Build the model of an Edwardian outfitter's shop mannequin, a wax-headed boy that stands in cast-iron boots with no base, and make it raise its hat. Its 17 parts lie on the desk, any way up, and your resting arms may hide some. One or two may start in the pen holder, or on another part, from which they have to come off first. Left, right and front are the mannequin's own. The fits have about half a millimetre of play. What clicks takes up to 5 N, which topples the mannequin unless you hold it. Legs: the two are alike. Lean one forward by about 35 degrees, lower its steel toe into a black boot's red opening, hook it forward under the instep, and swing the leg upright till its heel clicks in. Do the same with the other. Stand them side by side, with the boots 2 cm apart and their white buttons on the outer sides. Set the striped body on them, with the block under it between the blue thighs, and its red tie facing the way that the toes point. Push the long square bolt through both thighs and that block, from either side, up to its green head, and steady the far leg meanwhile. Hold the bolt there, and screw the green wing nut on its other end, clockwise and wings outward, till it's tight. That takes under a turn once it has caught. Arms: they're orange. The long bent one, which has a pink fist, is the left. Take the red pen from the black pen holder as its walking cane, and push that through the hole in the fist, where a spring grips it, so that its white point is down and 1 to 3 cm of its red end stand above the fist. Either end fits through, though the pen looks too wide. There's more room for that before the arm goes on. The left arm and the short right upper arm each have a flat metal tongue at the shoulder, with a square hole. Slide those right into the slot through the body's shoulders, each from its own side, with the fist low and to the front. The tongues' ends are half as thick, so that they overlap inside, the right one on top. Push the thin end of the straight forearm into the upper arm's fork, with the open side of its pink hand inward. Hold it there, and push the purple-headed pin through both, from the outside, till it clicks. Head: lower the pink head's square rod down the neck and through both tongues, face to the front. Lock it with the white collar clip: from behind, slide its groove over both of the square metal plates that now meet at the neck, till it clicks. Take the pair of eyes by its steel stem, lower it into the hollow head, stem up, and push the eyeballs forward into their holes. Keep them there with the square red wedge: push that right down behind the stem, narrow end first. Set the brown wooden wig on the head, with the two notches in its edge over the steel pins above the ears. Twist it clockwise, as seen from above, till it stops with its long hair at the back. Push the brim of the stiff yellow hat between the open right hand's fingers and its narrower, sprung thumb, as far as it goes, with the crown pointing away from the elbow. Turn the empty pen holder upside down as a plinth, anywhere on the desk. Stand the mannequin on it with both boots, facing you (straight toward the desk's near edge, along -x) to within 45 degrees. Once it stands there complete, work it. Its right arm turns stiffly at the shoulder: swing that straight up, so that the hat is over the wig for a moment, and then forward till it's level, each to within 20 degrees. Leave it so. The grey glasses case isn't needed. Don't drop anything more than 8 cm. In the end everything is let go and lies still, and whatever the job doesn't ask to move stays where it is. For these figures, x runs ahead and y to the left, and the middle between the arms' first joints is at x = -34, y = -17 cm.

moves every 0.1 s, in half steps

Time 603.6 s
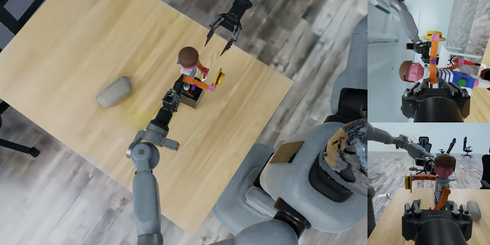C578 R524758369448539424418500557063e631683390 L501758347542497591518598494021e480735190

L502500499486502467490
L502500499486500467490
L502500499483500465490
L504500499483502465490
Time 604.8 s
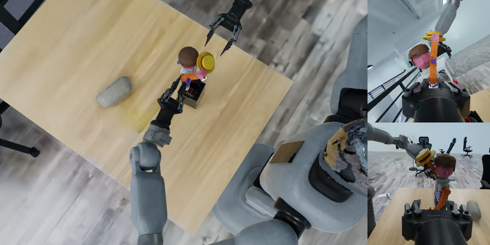C578 R524758369448539424418500557063e631683390 L502758347540498592581548466021e481736190

L501500498485500465490
L499500498486500467490
L500500500483500465490
L500500500483500465490
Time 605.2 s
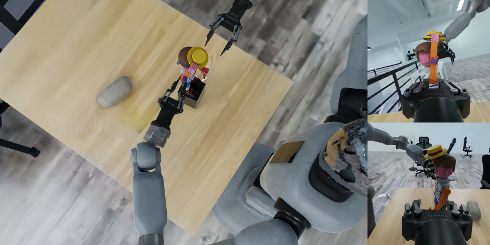C578 R524758369448539424418500557063e631683390 L502758347539498592590521462021e481737190

L500500500483500465490
L499500498483500465490
L499500498485500465490e507518496
L502500499492500481490e506518498
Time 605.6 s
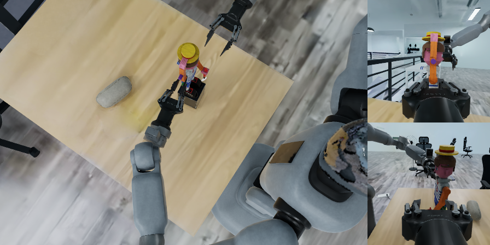C578 R524758369448539424418500557063e631683390 L502758347539498592592494461021e482738190

hold
hold
hold
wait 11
L498500501507500515490
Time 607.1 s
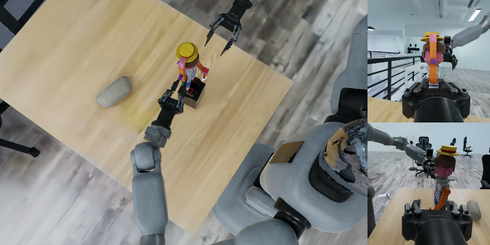C578 R524758369448539424418500557063e631683390 L502758347539498592592496461021e482739189

L498500501512502528490
L498500501514500531490
L498500501516500533490
L499500498516500533490
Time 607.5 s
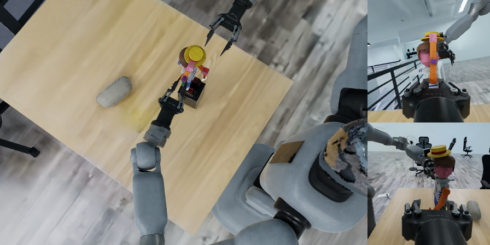C578 R524758369448539424418500557063e631683390 L502758347540498592590522461021e482739190

L498500499516500533490
L498500501514500533490e504514499
L498500501514500533490e506516498
L498500501516500533490
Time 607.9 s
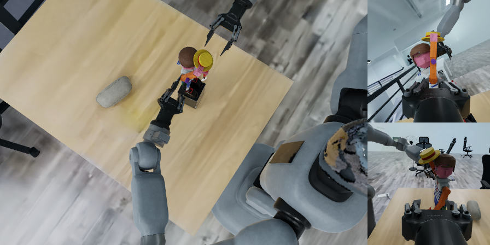C578 R524758369448539424418500557063e631683390 L502758347541498591581548465021e483741189

L500500500516500533490
L498500501516500531490
L498500501516502531490
L498500501516502533490
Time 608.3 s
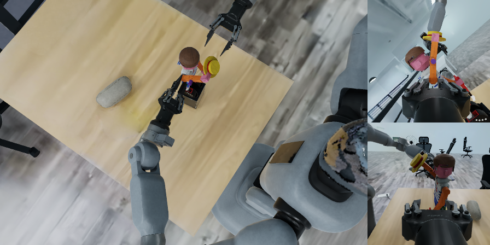C578 R524758369448539424418500557063e631683390 L502758347542498591566570471021e483742189

L496500501516500533490e510524497
L498500501514500531490e511528497
L498500501516500531490
L498500501516500533490
